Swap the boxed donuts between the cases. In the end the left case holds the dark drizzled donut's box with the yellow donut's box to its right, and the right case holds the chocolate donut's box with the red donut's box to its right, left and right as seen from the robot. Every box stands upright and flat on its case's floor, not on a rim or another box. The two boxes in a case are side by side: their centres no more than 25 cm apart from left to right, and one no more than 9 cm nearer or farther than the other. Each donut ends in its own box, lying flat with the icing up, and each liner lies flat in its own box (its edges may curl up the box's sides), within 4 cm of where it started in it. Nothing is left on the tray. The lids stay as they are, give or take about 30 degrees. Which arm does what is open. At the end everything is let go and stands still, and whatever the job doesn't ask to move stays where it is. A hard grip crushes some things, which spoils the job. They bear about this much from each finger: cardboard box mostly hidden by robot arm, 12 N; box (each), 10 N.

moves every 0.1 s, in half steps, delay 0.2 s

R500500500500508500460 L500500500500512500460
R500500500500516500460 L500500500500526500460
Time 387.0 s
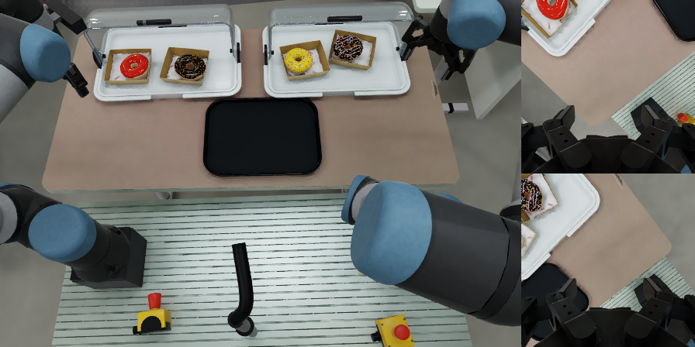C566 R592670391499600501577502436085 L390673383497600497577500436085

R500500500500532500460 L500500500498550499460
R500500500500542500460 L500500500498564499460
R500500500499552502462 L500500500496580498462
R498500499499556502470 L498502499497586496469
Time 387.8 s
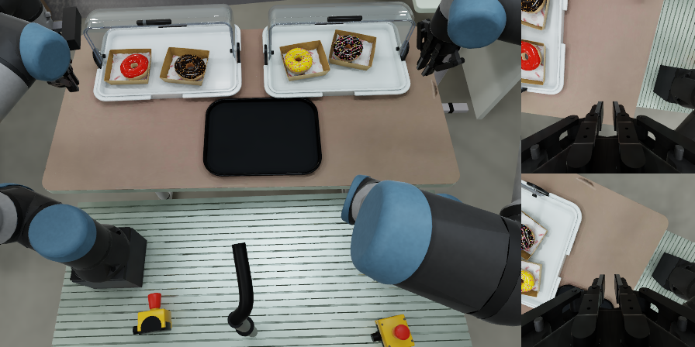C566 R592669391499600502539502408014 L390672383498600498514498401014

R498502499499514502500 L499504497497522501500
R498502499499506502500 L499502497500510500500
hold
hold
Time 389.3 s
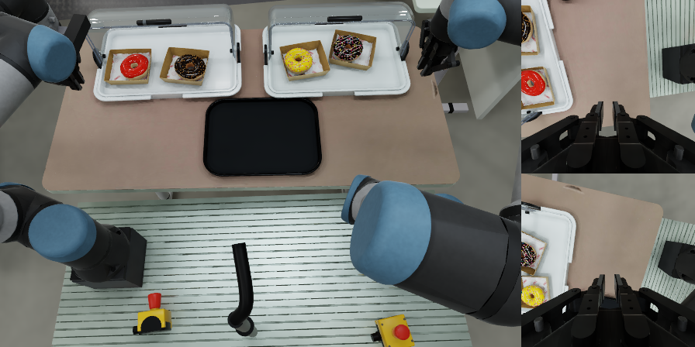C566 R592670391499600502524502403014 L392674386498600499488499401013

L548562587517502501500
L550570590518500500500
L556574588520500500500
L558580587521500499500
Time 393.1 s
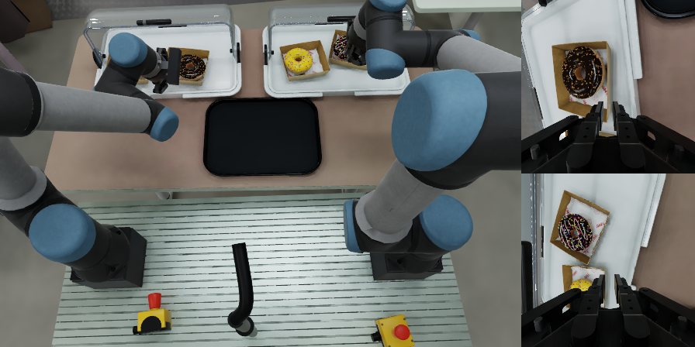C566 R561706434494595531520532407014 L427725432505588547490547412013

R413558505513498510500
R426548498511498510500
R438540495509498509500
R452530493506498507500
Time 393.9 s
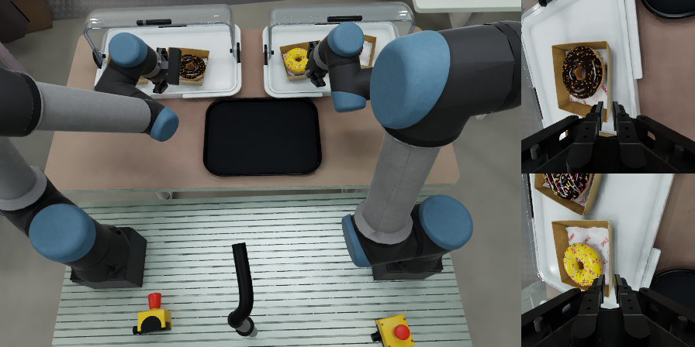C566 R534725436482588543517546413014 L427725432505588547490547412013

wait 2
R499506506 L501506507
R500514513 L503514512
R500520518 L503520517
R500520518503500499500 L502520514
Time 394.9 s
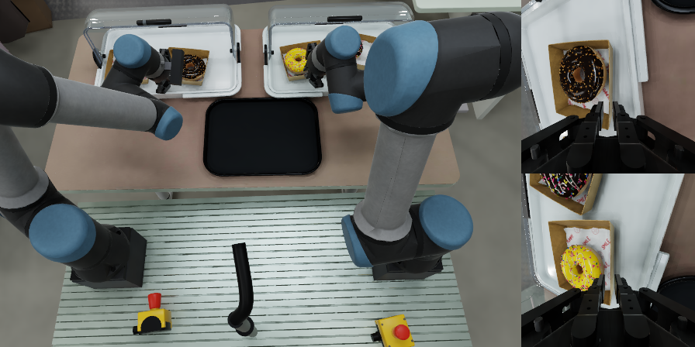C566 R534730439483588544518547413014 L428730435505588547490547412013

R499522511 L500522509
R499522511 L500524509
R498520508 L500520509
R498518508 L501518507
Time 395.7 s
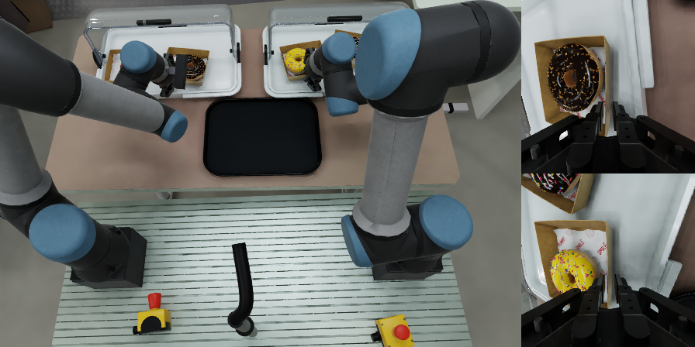C566 R533737442483588544518547413014 L428737438505588547490547412013

R501498503502500501493 L500500500500502500493
R501498503502500501493 L500498500501502498493
R501498503500500500493 L500500500501502498494
hold
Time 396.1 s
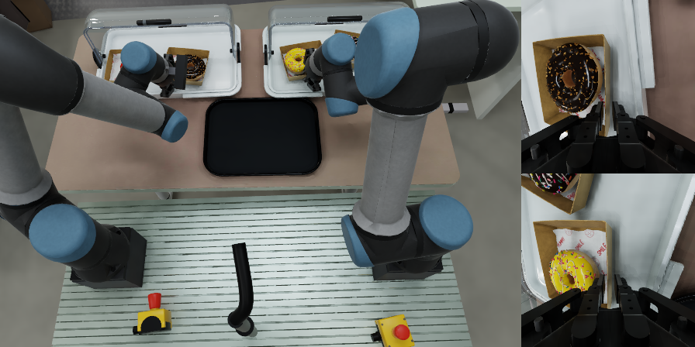C566 R533738443483588545518547414010 L428738438505588547489547412010

hold
hold
hold
hold
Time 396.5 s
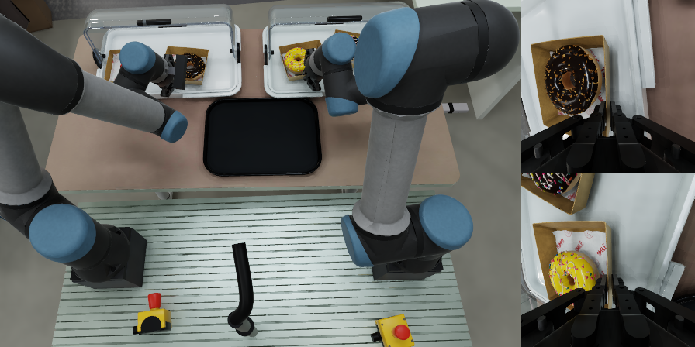C566 R533738443483588544518547414007 L428738438506588547489547413007

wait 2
R500498500508500502500 L500498500507500499500
R500496500516500503500 L499494502513500500500
R500490500518500504500 L499488502516498499500
R500486500514500504500 L499484502514498498500
R500476500 L500474500507500499500
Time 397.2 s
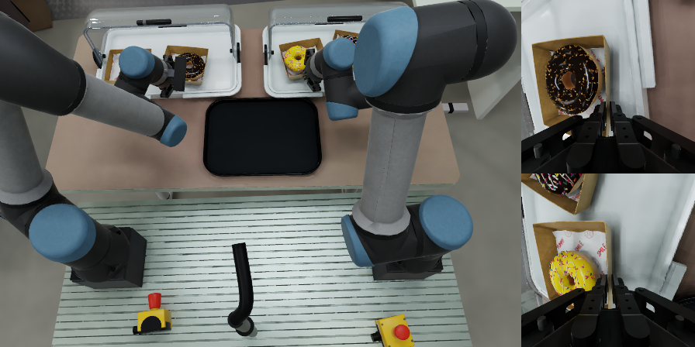C566 R533737443482585550517553417007 L428737438506586551490552415007

R500468500500500500500 L502464501
R494458484494500499500 L488454492495500502500
R486456469490500498500 L475452484491500500500
R476450447488508497500 L455446470489492499500
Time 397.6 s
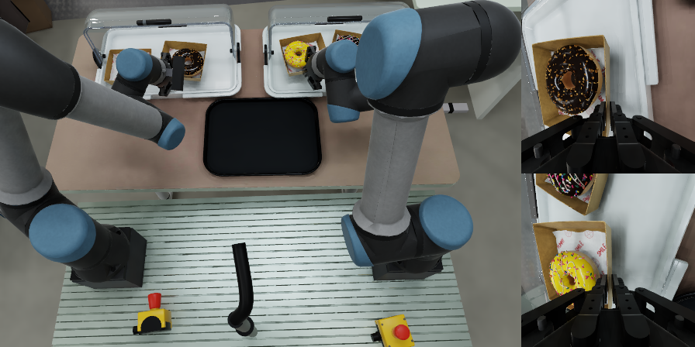C566 R533732443481583553516556419007 L428733438506584554490555417007

R473446436488516497500 L445442463489484499500
R466440422489524499500 L431436454491476500500
R462438416489524499500 L424432451489476499500
R460436411494516499500 L417432445494484499500
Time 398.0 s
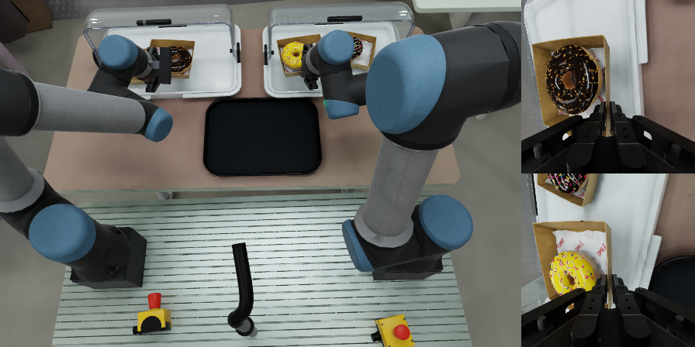C566 R529723433485587548512549414007 L419723432503587549495549413007

R460436411496506500500 L417432445497492501500
R464444421 L429442453
R470454433 L441450461
R480470453 L457466473
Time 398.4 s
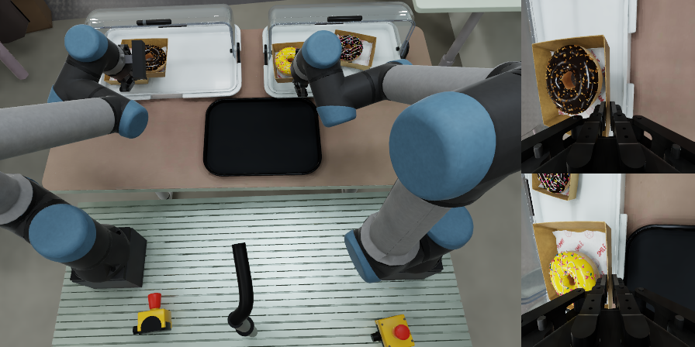C566 R522711417489589545504546411007 L405711423498589545503545411007

R486478465 L468474478
R493490481 L483488490
R496496489 L492494494
hold
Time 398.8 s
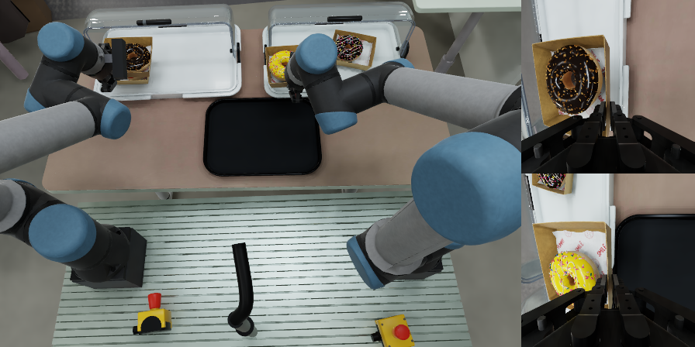C566 R518705409489589545504546411007 L397705418498589546503546411007

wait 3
R488502507
R452500526
R402504549
R349512561
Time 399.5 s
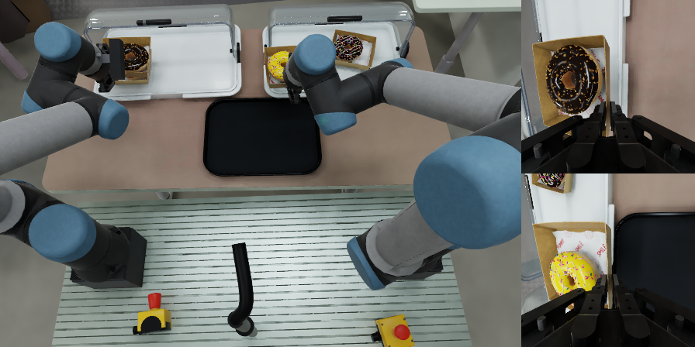C566 R517705409489589545504546411007 L397705417498589546503546411007

R309530562
R284546550500502500500
R280562531
R297570508
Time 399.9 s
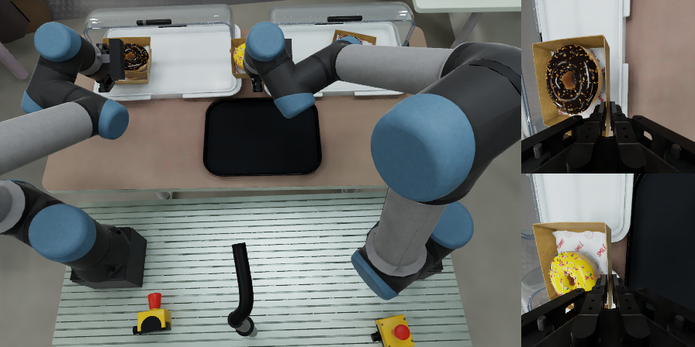C566 R488708420489589545504546411007 L397705417498589546503546411007

R334566495
R394548490
R452524495
R487508498
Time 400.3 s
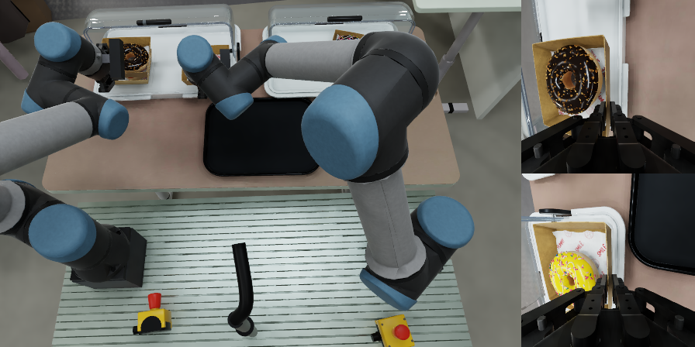C566 R456718422489588545504546411007 L397705417498589546503546411007

R500504500
R500504500
hold
hold
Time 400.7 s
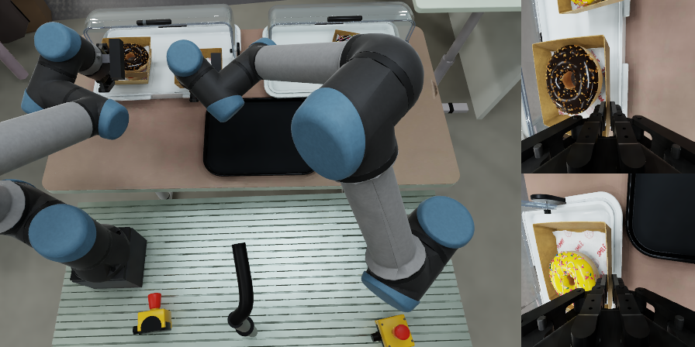C566 R450720421489589545504546411007 L397705417498589546503546411007

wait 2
R499506511
R499510522
R499514530
R498514532499500502500
R498514532
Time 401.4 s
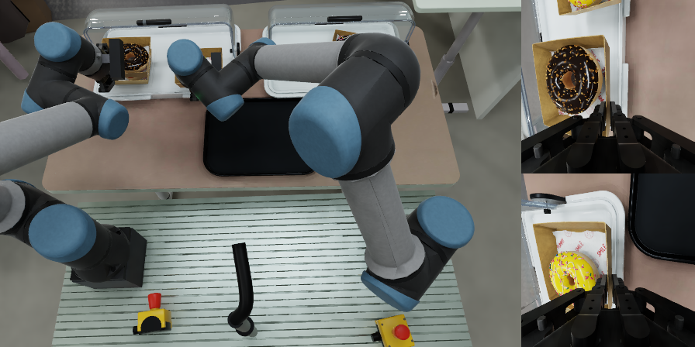C566 R450722423490589545504546411007 L397705417498589546503546411007

R498514532497500501500
R499514530
R499514530
R499510522
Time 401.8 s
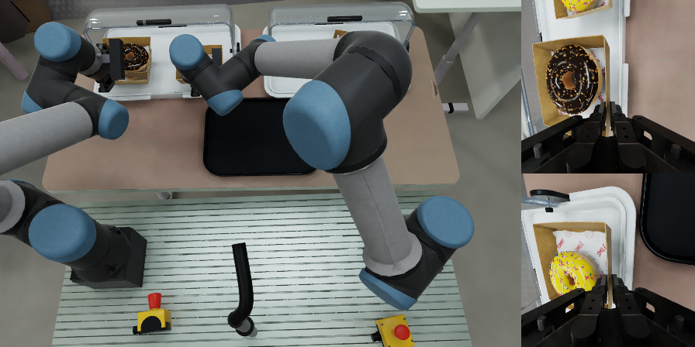C566 R450724428489589545503545411007 L397705417498589546503546411007

R500510520497502501500
R500512520
R500518524
R500518524
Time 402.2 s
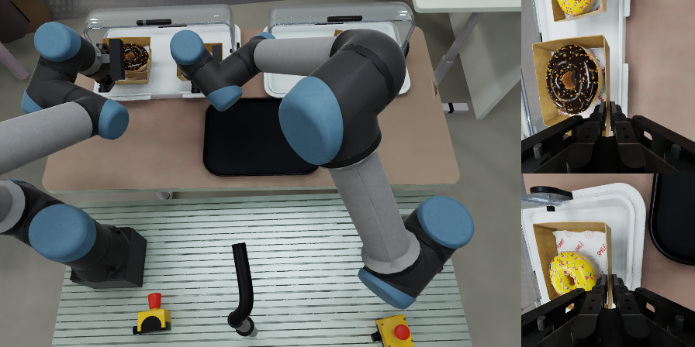C566 R450726433489589544503544410007 L397705417498589546503546411007

R500518522
R499518522
R500520520497500501500
R500520520
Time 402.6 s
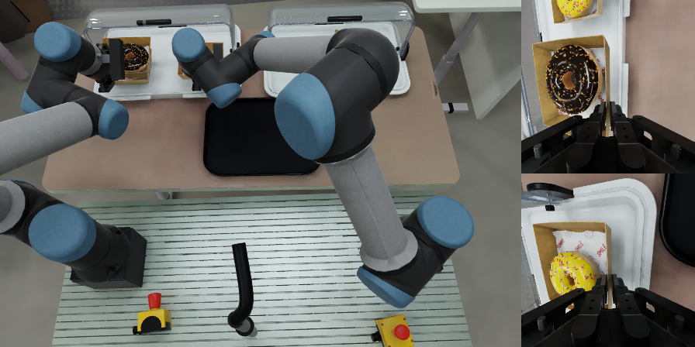C566 R449729437489590543502544410007 L397705417498589546503546411007

R500522518
R499524515
R499522511
R500520509
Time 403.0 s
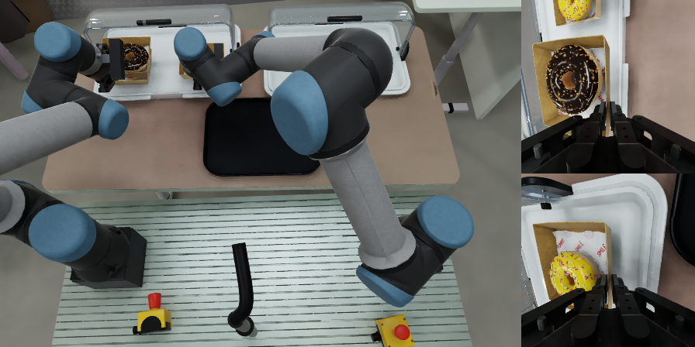C566 R449733440489590542502543410007 L397705417498589546503546411007

R499516506
R499516506
R500512504
R501510503
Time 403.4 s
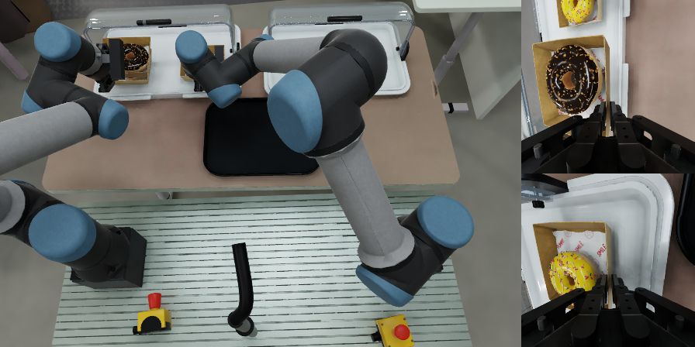C566 R449736441489590542502543410007 L397705417498589546503546411007

R501504503
R502504501
R502502501498500499507
R500504500498500499507
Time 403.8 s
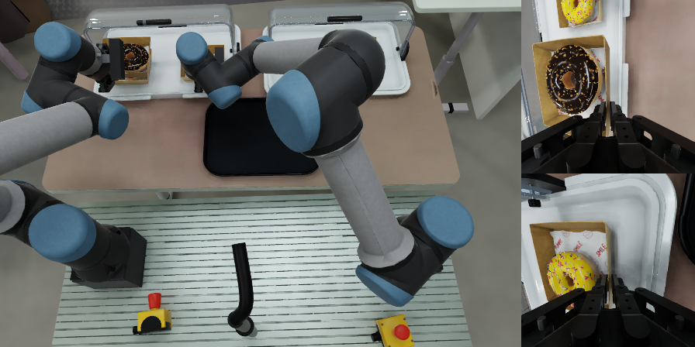C566 R449738441489590542502543410007 L397705417498589546503546411007

R500502500498500499507
hold
hold
hold
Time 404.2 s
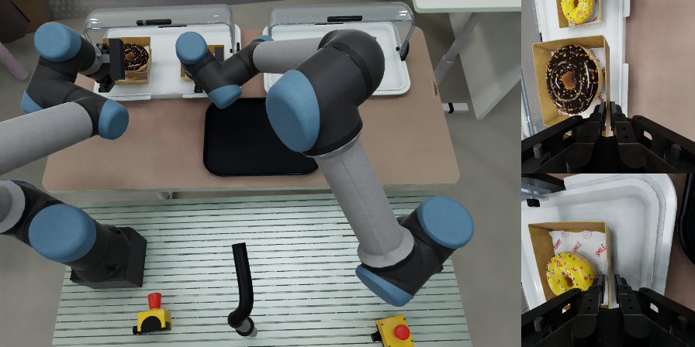C566 R449738441489590542502542409014 L397705417498589546503546411007

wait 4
R500494500
R501488498
R501478494
R500472491
R504462486
R510458485
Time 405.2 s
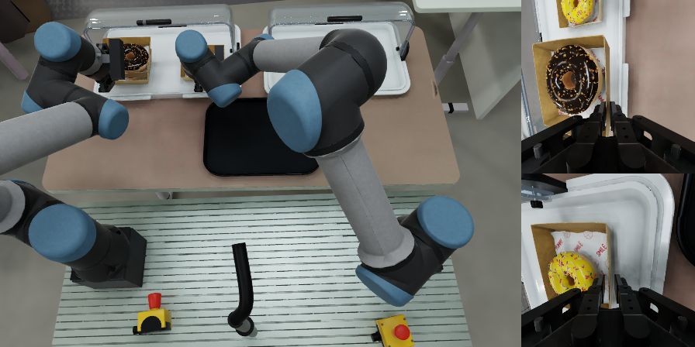C566 R449737441489590541502542409014 L397705417498589546503546411007

R527452475
R539452470
R555446459
R563442457
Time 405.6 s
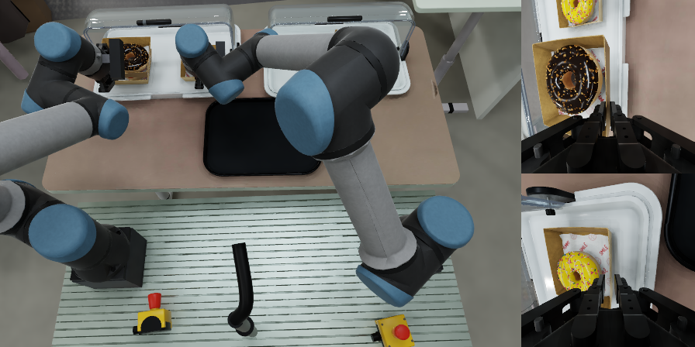C566 R452729438489590541502542409014 L397705417498589546503546411007

R572436450
R578432448
R579430445
R582432444
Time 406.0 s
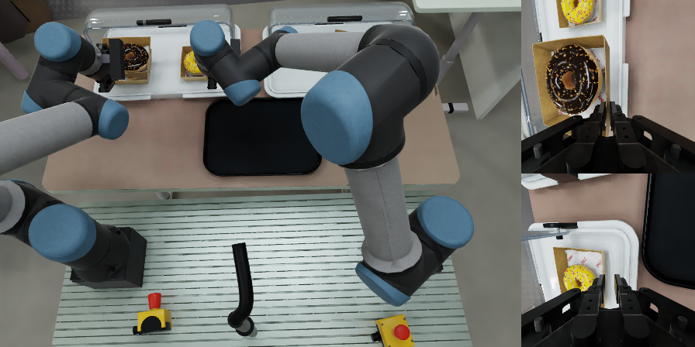C566 R464719429490591541502542409014 L397705417498589546503546411007

R582434444
R583434442
R572442450
R560452458
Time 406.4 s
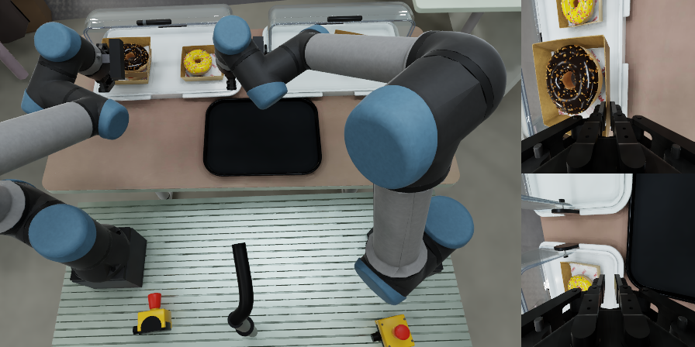C566 R477708420489590541502542409014 L397705417498589546503546411007

R542468471
R533476478
R517488488
R508496493
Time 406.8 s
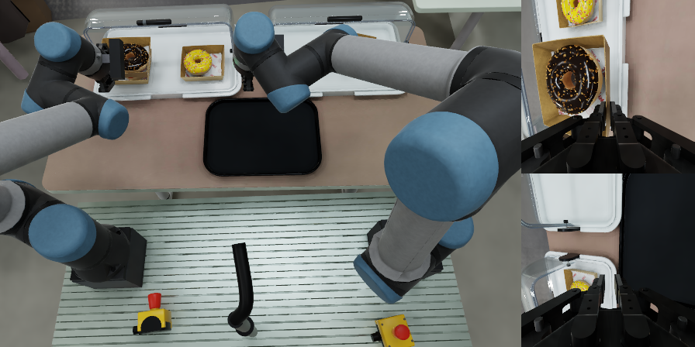C566 R489698412489590541502542409014 L397705417498589546503546411007

hold
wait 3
R514506513
R553524552503506499500
R614550600504516497500
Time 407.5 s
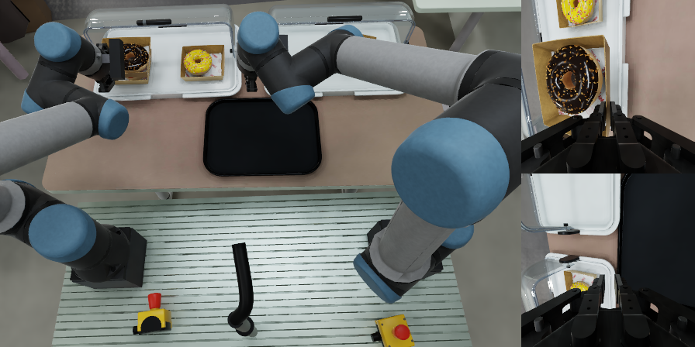C566 R491697411489590541502542409014 L397705417498589546503546411007

R674574633504524495500
R721588640503528493500
R749592624502528490500
R757588597502528490500
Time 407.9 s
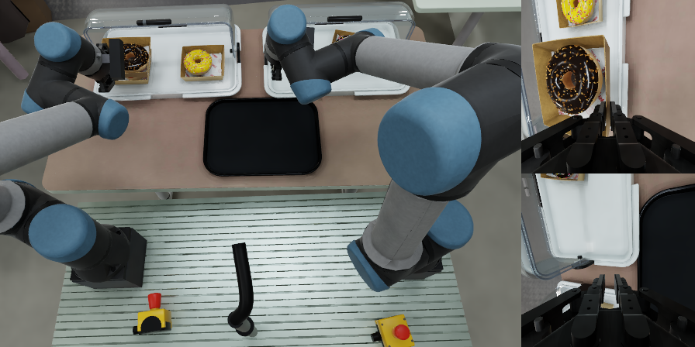C566 R514706429495589544494544410014 L397705417498589546503546411007

R739576566502526492500
R695560537501522494500
R625540517500514496500
R556520504499506497500
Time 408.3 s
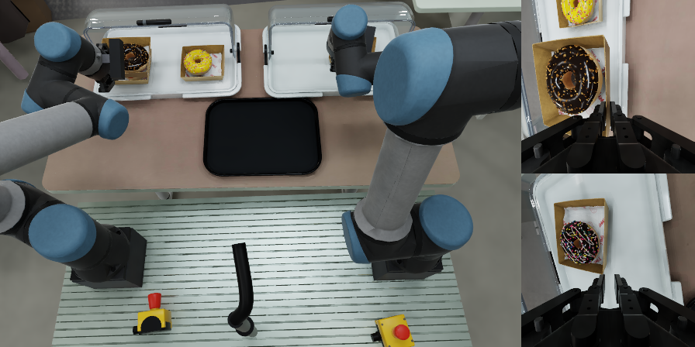C566 R558721446508589546481546414014 L397705417498589546503546411007

R511508501
R498504499
hold
hold
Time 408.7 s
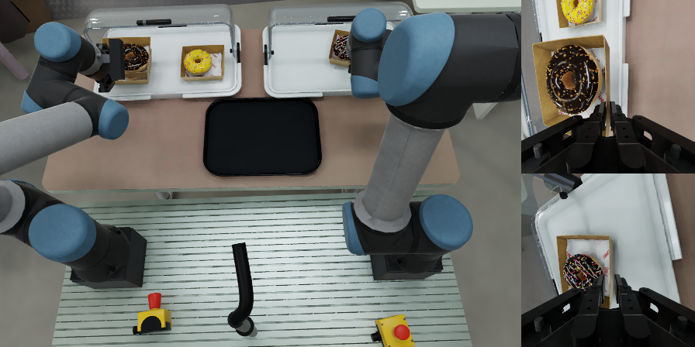C566 R570724447512588545478547414014 L397705417498589546503546411007

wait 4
R505506504
R509514509
R510518511
R510518511
R510518511
R511520510
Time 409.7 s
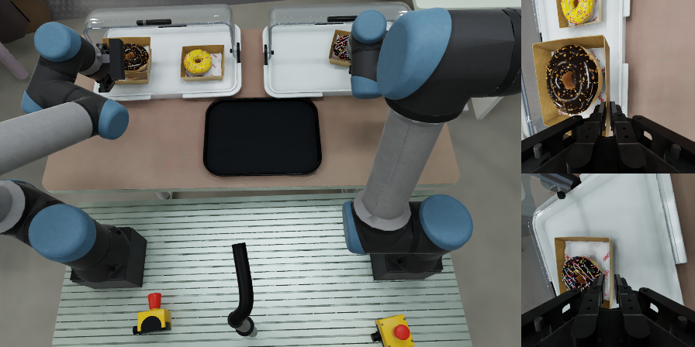C566 R570727449512589545478546414014 L397705417498589546503546411007

R506520510503498499500
R506520510
R505522509
R504524506
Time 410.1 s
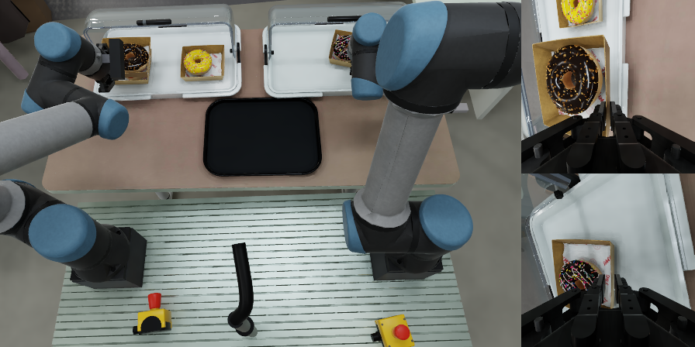C566 R572731451512588546478547415014 L397705417498589546503546411007

R502524505
R503522508
R503520508
R504518506
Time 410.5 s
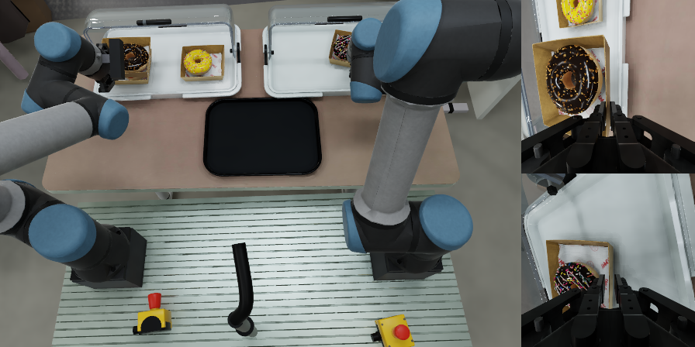C566 R572735452512588546479547415014 L397705417498589546503546411007

R503514504
R503510504
R501506503
hold
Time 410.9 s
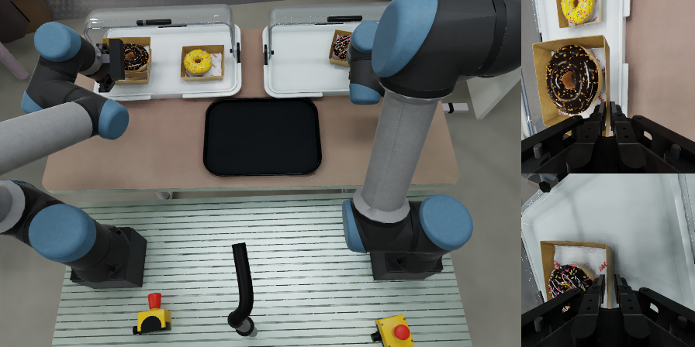C566 R573738453512588546479547415014 L397705417498589546503546411007

R502500501500500500493
R502500501500500500493
R502500501500500500493
hold
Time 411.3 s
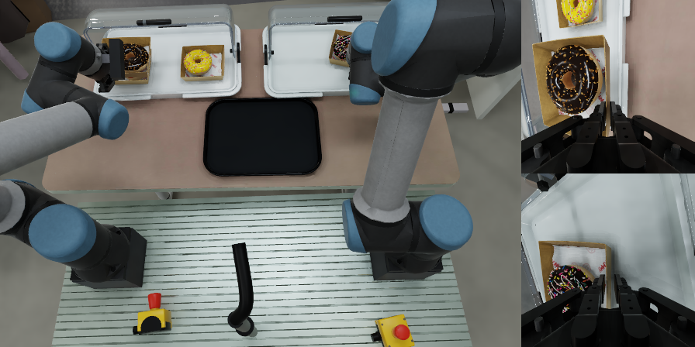C566 R573738453512588546479547415010 L397705417498589546503546411007

hold
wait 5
R500498500507500499500
R500496500512500497500
R499490497515500496500
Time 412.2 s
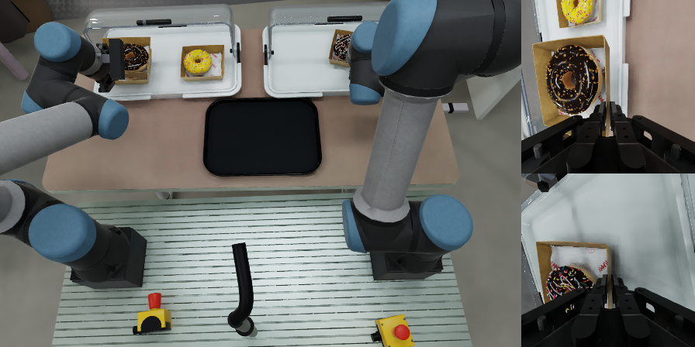C566 R573738453512588546479548415007 L397705417498589546503546411007

R499486493513500495500
R499478488508500497500
R499470484
R503460475495500502500
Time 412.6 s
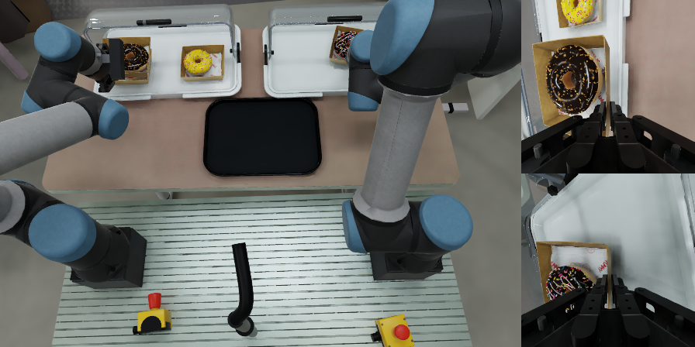C566 R573736453514583554480555419007 L397705417498589546503546411007

R505456467490500502500
R512448451489500504500
R517446437490500502500
R524442421489500504500
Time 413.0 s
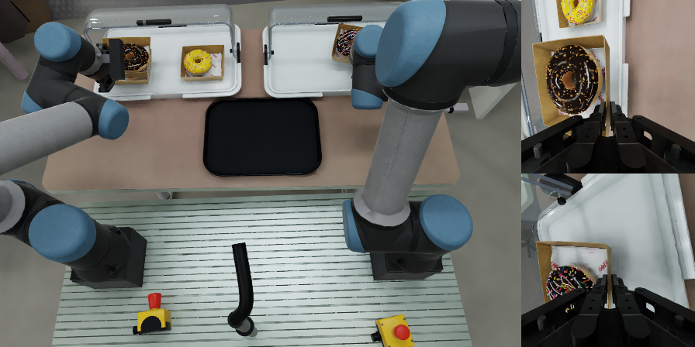C566 R574731449513585552479553418007 L397705417498589546503546411007

R525438414489500504500
R527436411492500503500
R525438410
R522448422
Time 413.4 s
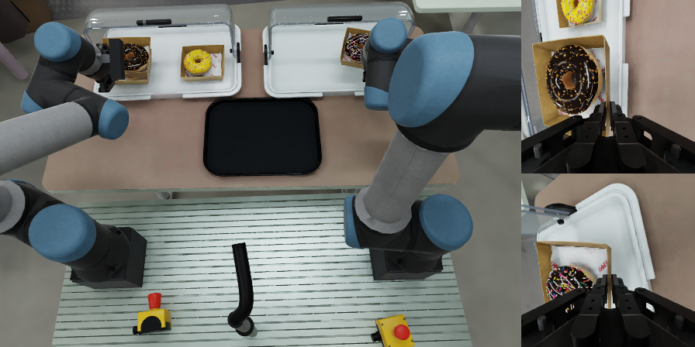C566 R578719434511588545478547414007 L397705417498589546503546411007

R518456433
R513470453
R511478463
R505490480
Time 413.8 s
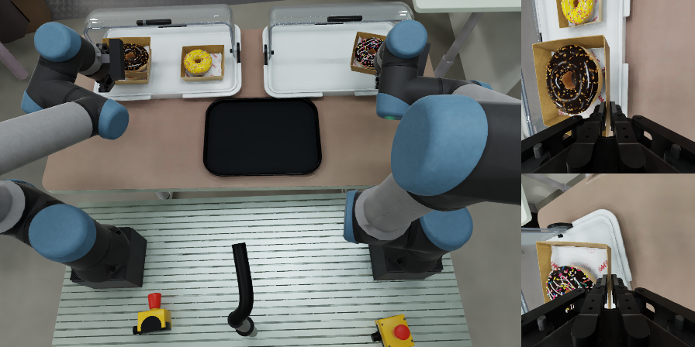C566 R582710421511589544478546414007 L397705417498589546503546411007

R502496490
hold
hold
hold
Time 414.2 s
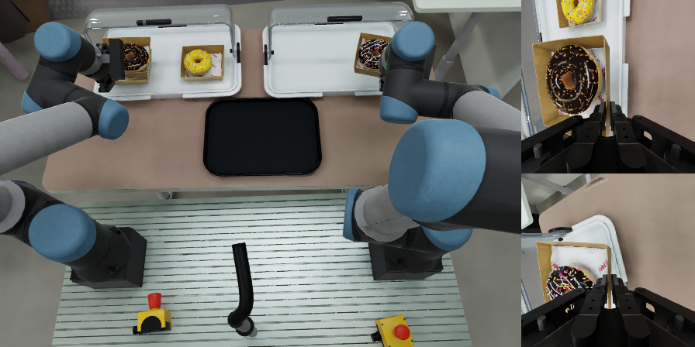C566 R583707418511589545478546414007 L397705417498589546503546411007

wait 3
L508500502
L527502508496500498500
L558504514495496497500
L588506520493494497500
L617508520493492497500
L643510517493492497500
L667514508492490498500
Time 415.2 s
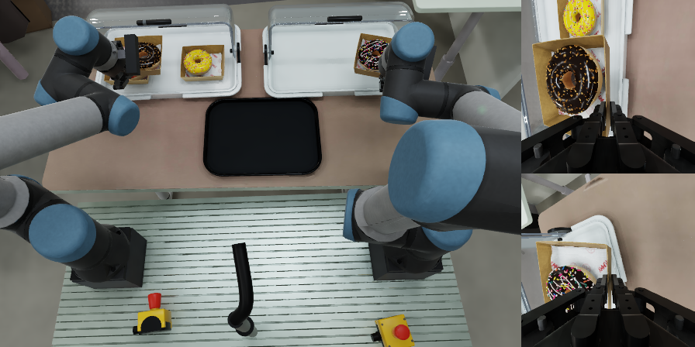C566 R583708418511589544478546414007 L408706420498590543506543410007

L683516496494488499500
L696518484495488502500
L703520468496488503500
L706520449499488502500
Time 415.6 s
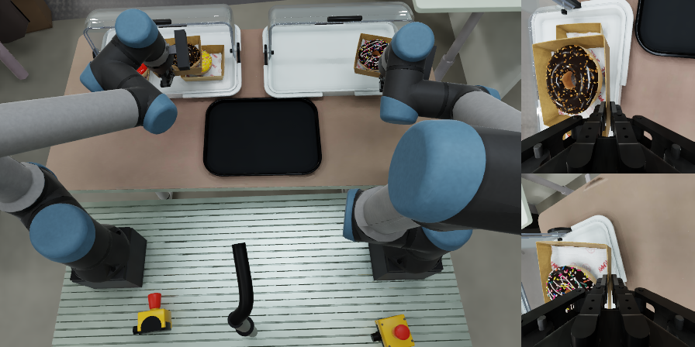C566 R583708418511589544478546414007 L439708421497592538513539409007

L700522433502488501500
L691522420505490503500
L676524413505490503500
L656522408505492503500
